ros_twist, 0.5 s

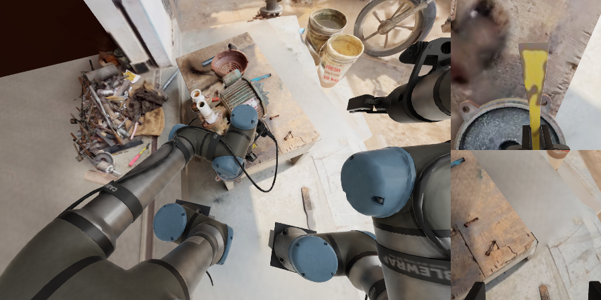R 377 -278 404, 45 0 -89, 1 -100 0, 88. L 311 38 89, -1 0 -100, -55 -84 1, 10. Camera 52 -15 833, 34 17 -93, 22 -97 -10

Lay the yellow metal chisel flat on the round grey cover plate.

right_twist: {linear: {x: 0.000, y: 0.000, z: 0.000}, angular: {x: 0.00, y: 0.00, z: 0.00}}
right_gripper: {position: 0.088}
left_twist: {linear: {x: -0.040, y: 0.083, z: -0.091}, angular: {x: 0.00, y: -0.01, z: 0.01}}
left_gripper: {position: 0.000}
